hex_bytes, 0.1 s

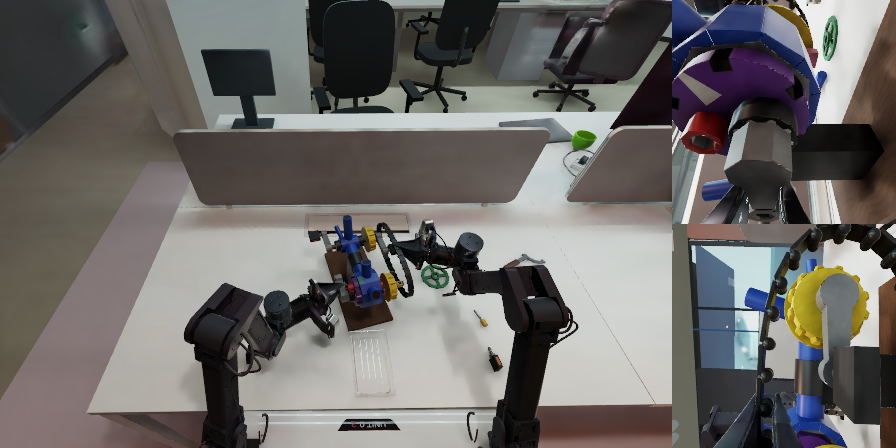R 171 712 564, -97 -3 25, -3 100 3, 9. L 15 765 466, 84 4 54, -2 100 -5, 17. Camera 890, 0 74 67, 100 0 0

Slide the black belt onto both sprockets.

7FB7FD814800800800FFF803800804800800800FFF
